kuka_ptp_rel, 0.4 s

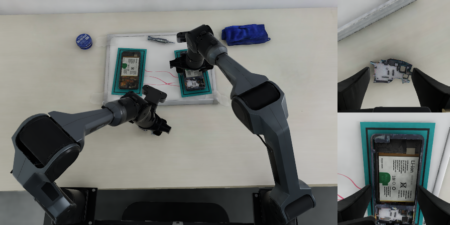R joints 28 139 -113 -2 63 19, 451 -73 27, 10 0 -100, 13 -99 1, 73. L joints -41 110 -55 -2 36 -18, 246 77 22, 4 -2 -100, -45 -90 1, 68. Camera -2 1 847, 33 1 -94, 1 -100 -1

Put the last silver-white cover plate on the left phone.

R: GRIP(60.0)
L: PTP_REL {A1 5.88, A2 -0.82, A3 -6.77, A4 0.42, A5 7.27, A6 1.01}
L: GRIP(50.1)
